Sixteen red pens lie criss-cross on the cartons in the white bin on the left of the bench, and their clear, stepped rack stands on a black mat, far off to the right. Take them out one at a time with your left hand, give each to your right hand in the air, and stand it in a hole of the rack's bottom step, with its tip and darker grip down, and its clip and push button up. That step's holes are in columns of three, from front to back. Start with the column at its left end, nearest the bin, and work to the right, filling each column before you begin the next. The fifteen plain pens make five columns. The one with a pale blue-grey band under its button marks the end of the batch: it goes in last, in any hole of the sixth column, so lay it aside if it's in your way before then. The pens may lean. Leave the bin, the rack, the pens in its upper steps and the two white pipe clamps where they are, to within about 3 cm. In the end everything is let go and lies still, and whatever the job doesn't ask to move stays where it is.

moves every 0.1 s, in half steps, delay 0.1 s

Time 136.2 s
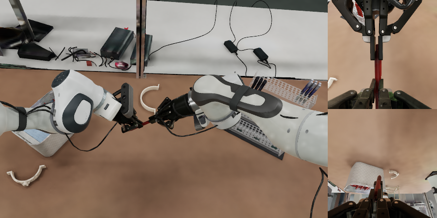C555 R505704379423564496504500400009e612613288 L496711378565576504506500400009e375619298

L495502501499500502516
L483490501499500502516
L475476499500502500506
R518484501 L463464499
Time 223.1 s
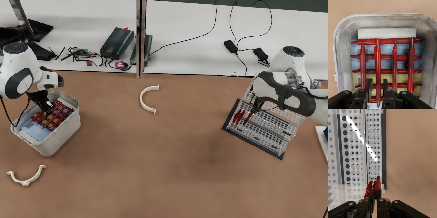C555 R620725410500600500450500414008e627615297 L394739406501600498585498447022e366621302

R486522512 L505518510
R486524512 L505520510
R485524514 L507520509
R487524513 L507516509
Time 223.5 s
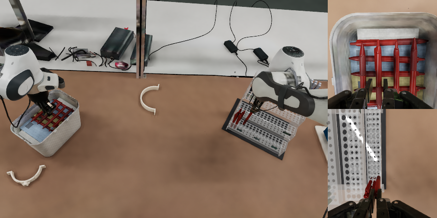C555 R619726410500600500450500414008e627616297 L394742407501600498585498447022e366622303

R489522514 L508510507
R489520514 L508504507
R491520515 L508502507
R491520515 L507500509
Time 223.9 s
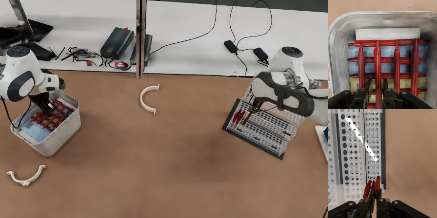C555 R619726410501600500450500414008e626616297 L394743407501600498584498447022e366623304

R491518515 L505500508
R493512515 L504502505
R496506511
R499498509
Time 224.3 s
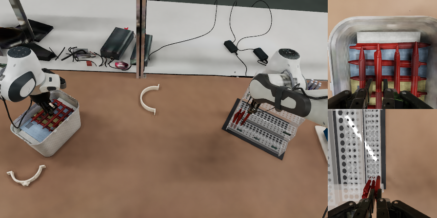C555 R618729411500600500450500414008e626617299 L395743408500600500585500447022e367623304

R500494507 L499502497
R501494503
hold
hold
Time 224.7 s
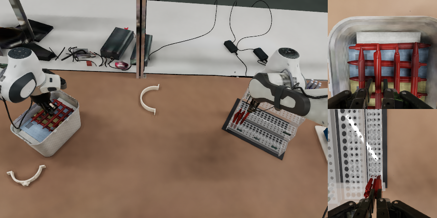C555 R618728412500600501450501414008e626617299 L395743408500600500585500447022e367623304

hold
hold
hold
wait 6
R501508503 L499498497500500500478
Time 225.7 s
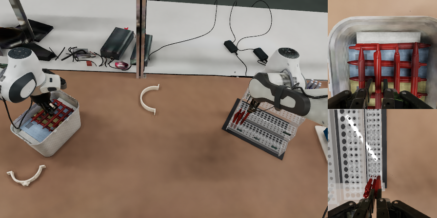C555 R618728411500600500450500414008e626617299 L395743408500600500585500447022e367623304

R500518507 L499498497500500500478
R500530507 L499498497500500500479
R501536510 L499500497500500500491
R501532510 L499498497500500500492
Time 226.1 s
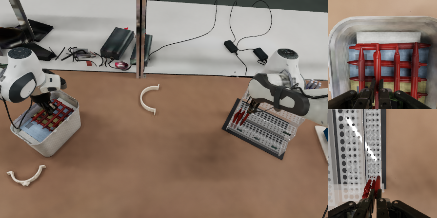C555 R618731411500600499450499414008e626617300 L395743408500600500585500447009e367623304

R501530510 L499498497500500500492
R501532505
R501536505
R501536503
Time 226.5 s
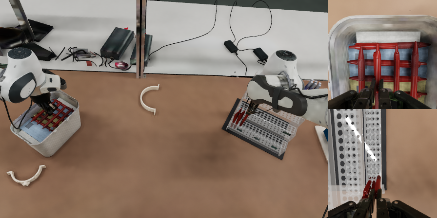C555 R618734412500600499450499414008e626618302 L395743407500600500585500447009e367623303

R502530501
R501526498
R502518497
R502512497
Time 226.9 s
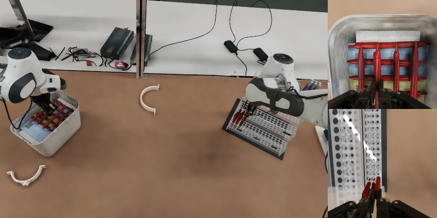C555 R618737412500600498450499414008e626620304 L395743407500600500585500447009e367623303

R502506497
R501504498
R501504498
R502504497
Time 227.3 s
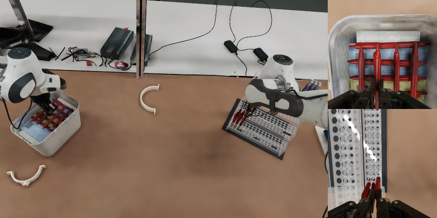C555 R618738412500600499450499414008e626620304 L395743407500600500585500447009e367623303

R502502497
R502498497
R501494498
R501492498
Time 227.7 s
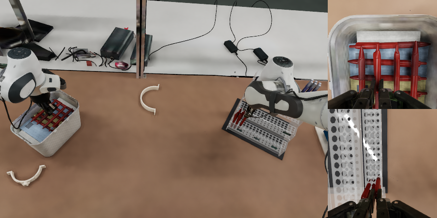C555 R618739412500600500450500414008e626620304 L395743407500600500585500447009e367623303

R499492497
R501492498
R501494498
R500496496
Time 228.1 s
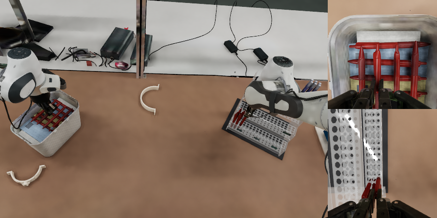C555 R618738412500600500450501414008e626620303 L395743407500600500585500447009e367623303

R500498496
R500500496
R499500497498500499535 L502472501
R499500497498500499535 L502442501
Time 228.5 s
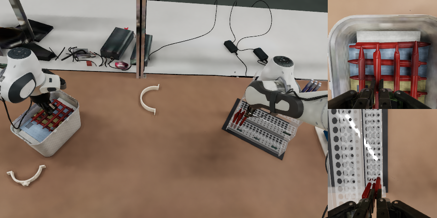C555 R618738412500600501450501414009e626619303 L395743408500600500585500447009e367622302

R501500498498500499535 L502432501
R501500498497500501523 L508414495
R501500498497500501511 L518408490
L524412487495502497492
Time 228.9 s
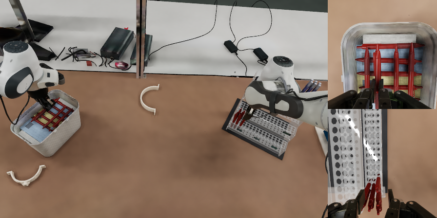C555 R618738411501600500450500414044e626619303 L395732408498600502585503447009e367620299

R493472500 L549426480495508490492
R485446498 L572444473493514484492
R479426499 L583460471493518480492
R457420493501498505500 L589472469495524478492
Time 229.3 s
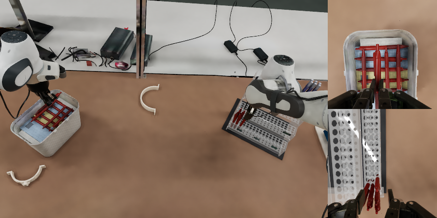C555 R617734410501600499450500414044e626618301 L402722406502600503582500443009e368617295

R436428487501494510500 L587480468495526478492
R420438482500492516500 L586482465497528477492
R428458485500494516500 L566488472497522482492
R425468481499490521500 L566490472500522481492
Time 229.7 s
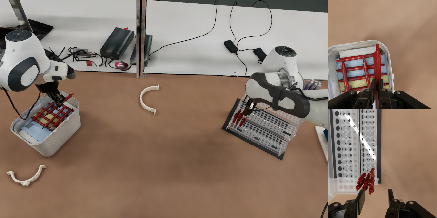C555 R609723408499600500452499412044e625615296 L415719403510599501575493434009e369616293

R420472478501486526500 L569490471501524479492
R409472473500482531500 L579490470503526476492
R427476475501486526500 L564492475502522480492
R425474474501484526500 L565492474505522480492
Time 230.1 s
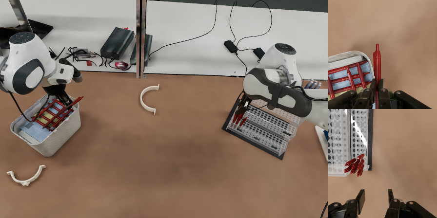C555 R598719405489599499457495410044e624613292 L425718400518598501566489426009e370615292

R420474470502484527500 L569490474505522480492
R409470469503482530500 L579490470506524478492
R427476475502486524500 L562490474504520481492
R425474474503484525500 L565490474505520480492
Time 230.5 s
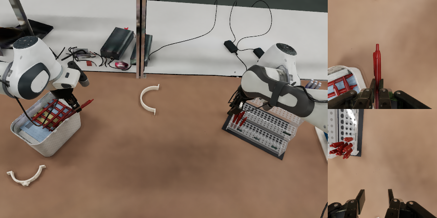C555 R587715401478598499464491407044e623612289 L435718396525597502557486419009e371615291

R419472472504484528500 L568490476506522478492
R408470470505482531500 L577488474507524476492
R427476475504486524500 L561490476506520483492
R427474475506486525500 L563490477507520481492
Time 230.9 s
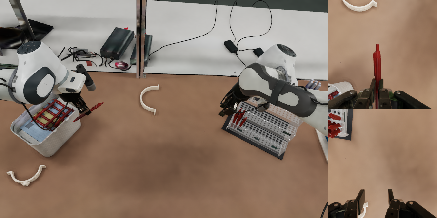C555 R577712398469595498471488405044e622611287 L444717394532595502549485414009e372615290

R419470475507486527500 L568488476510520480492
R412466473508484530500 L578488475511524478492
R428472480508486526500 L562490479509518482492
R426472479508488526500 L564490478509520482492
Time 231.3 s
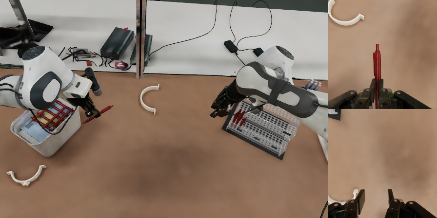C555 R565708393458591496480487403044e621610284 L455716390540592503537486408009e373614290

R422470479510488527500 L568490480510520480492
R412468475510486530500 L579488477511522478492
R429472483511488525500 L564492483507518481492
R428472485511490525500 L569494483508518479492
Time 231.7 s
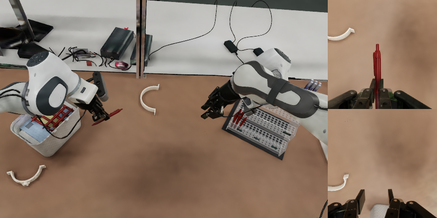C555 R555704389450586495487487402044e621610282 L464715387546589503528489405009e374614289

R425470485512490526500 L574494486511520478492
R414468483515490530500 L585494483512522477492
R430474488513492524500 L571498487508516479492
R428476487513492524500 L573498488508516479492
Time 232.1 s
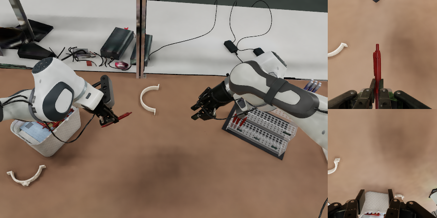C555 R542700385440580494495489401044e619609281 L475713383553585504517493402009e375615290

R424474487514492527500 L577498488510516480492
R413472485515492530500 L585496486511518478492
R431478491513494524500 L574496489509514482492
R428486492513496522500 L569498490505512484492
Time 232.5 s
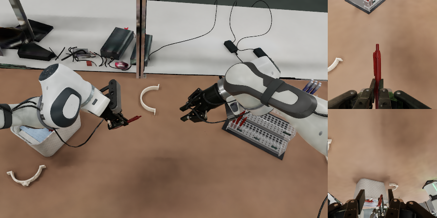C555 R532697382432573493501492400044e618609280 L483712380558581504510498401009e375615291

R422492493514498520500 L565496492504508486492
R411496493513498522500 L570494493501506487492
R427500498510498518500 L562494498501504487492
R432512504508500514500 L549494504500504488492
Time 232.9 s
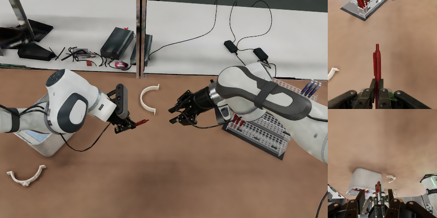C555 R520695377426567494506497400044e617609279 L491712377561579504506501400009e377617293

R441524516505502510500 L533494511497502489492
R443530522505504508500 L524494514496502491492
R446532524504504509500 L521494515496500491492
R452526525504502509500 L521496512498500492492
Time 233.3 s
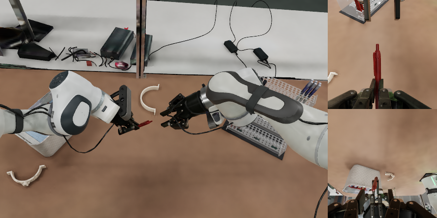C555 R515698375426567494506498400044e615610280 L492712377561579504506501400009e377617294

R457520528504502509500 L520498510497502493492
R463516531504504509500 L515500507
R462512533504504509500 L510500503
R462510533504504509500
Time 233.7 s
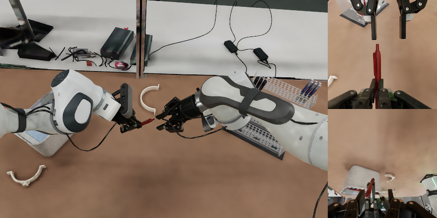C555 R511701374426567494506498400044e614610282 L495712378564577503505500400009e378618296

R462510533504502509500
R460512532503502511500 L498496496
R461510530503502511500 L499494495
R461508530501502510500 L500494493
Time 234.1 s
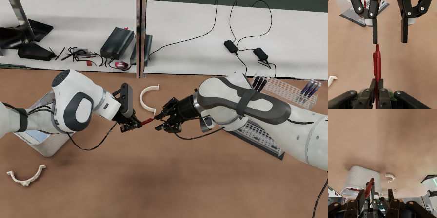C555 R510702374426567495506499400044e614611283 L495713379564577503505499400009e378619297

R464508529501502510500 L502492492
R465506528502502508500 L504492493
R466506529502502508500 L504492493
R466506529502502508500 L504492493
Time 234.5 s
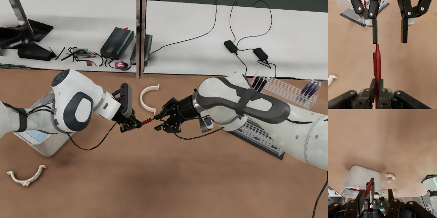C555 R510702375426567495506499400044e613611284 L494713379564577503505499400009e378619296

R468508525501502510500 L504492493
R480512521499502506500 L495498497
R498510515 L484508504
R507502509 L480512507
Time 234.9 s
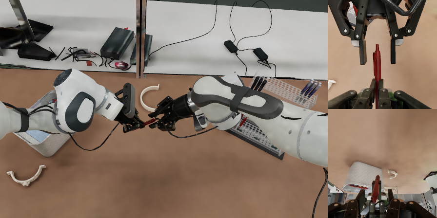C555 R504704378424564496505500400044e612613288 L497710377565576502504500400009e378619296

R511494502 L481514505
R512490496 L485512502
R513492494 L491510499
R511492493 L497506498
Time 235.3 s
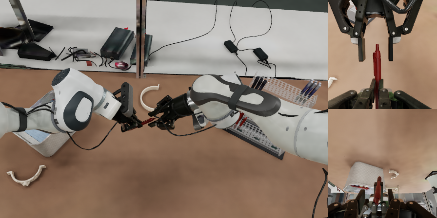C555 R504704379423564496505499400044e612614290 L495712378564577503505499400009e378619296

R511492490
R509494489
R507496488
R508500486
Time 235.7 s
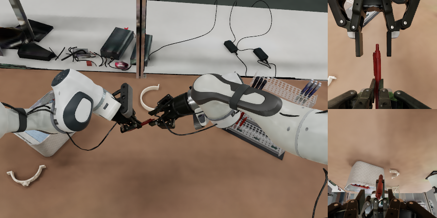C555 R505703380423564497505500400044e612613289 L495712378564577502505499400009e378619296

R507504488
R505504491
R503504495
R500502500
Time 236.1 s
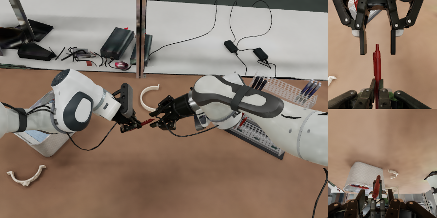C555 R506703378423564496505500400044e612613288 L495712378564577502505499400009e378619296

hold
hold
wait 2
R499498502500500500460
R499498502500500500460
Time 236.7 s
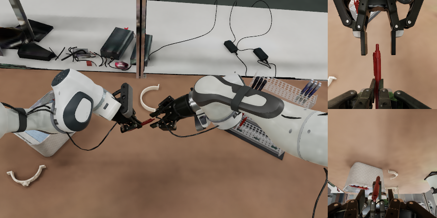C555 R506704378424564496505499400043e612613288 L495712378564577502505499400009e378619296

R499498502500500500460
R499498502500500500475
R497498501500500500489
R496498500500500500492 L498500503
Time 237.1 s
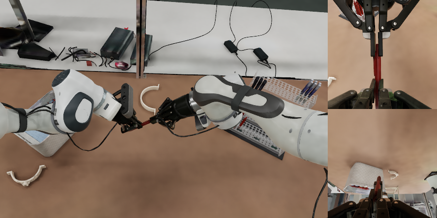C555 R506704378424564496505499400008e612613288 L495712378564577502505499400009e378619296

R496498500500500500492 L498500503
R496498500500500500492 L498500503
R496498500 L498500503
R496498500 L498500503
R496498500 L498500503
R496498500 L498500503
R496500500 L498500503
R496500500 L498502503
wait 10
L499502502500500500517
L499502502500500500517
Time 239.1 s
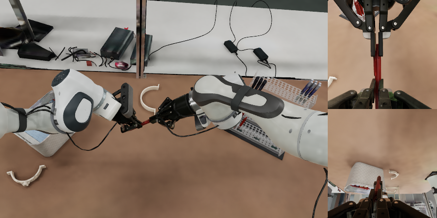C555 R506703378424564497504500400008e612613288 L495712378564577503505500400009e378618296

L486490501500500500517
L476476497501500498507
R534490509 L456468495
R563478512 L432464497498502499500
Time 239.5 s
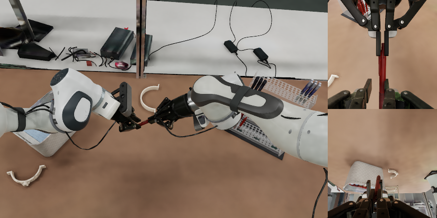C555 R504702378423564496505500400008e612613287 L493711380563577504506500400025e377618295

R563482508 L439470493
R585480509498502492491 L439474489497500501500
R599482513498506485491 L448480478495500501500
R616484513495508478491 L452484471492500502500
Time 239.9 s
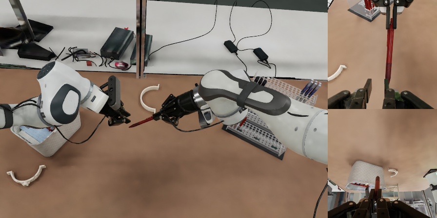C555 R511699381424565495504497400008e614612286 L481709384561579506510500401025e374616292

R596488507497508482491 L467486469493502500500
R601492507495510478491 L463488473491498504500
R605498507493512473491 L457490474488494504500
R618500510492514467491 L448492478486492508500
